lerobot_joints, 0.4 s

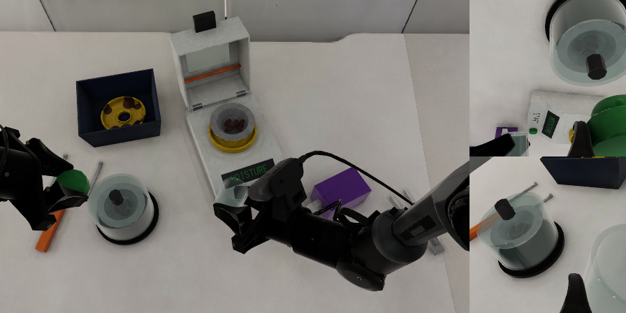R joints 39 115 -29 -16 -58 21, 262 18 103, 46 78 -42, 71 -61 -35, 42. L joints 11 76 -38 -41 52 -85, 252 234 181, 26 -43 -86, 85 52 0, 45. Camera 3 7 713, 49 1 -87, 1 -100 0
{"right_j1.pos": 39.0, "right_j2.pos": 115.1, "right_j3.pos": -28.6, "right_j4.pos": -16.5, "right_j5.pos": -58.3, "right_j6.pos": 20.8, "right_grip.pos": 42, "left_j1.pos": 10.7, "left_j2.pos": 75.9, "left_j3.pos": -38.3, "left_j4.pos": -40.8, "left_j5.pos": 51.7, "left_j6.pos": -85.5, "left_grip.pos": 45}

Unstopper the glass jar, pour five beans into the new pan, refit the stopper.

{"right_j1.pos": 34.6, "right_j2.pos": 118.0, "right_j3.pos": -26.9, "right_j4.pos": -30.1, "right_j5.pos": -59.6, "right_j6.pos": 8.5, "right_grip.pos": 0, "left_j1.pos": 4.0, "left_j2.pos": 76.8, "left_j3.pos": -36.1, "left_j4.pos": -42.2, "left_j5.pos": 49.2, "left_j6.pos": -82.5, "left_grip.pos": 0}
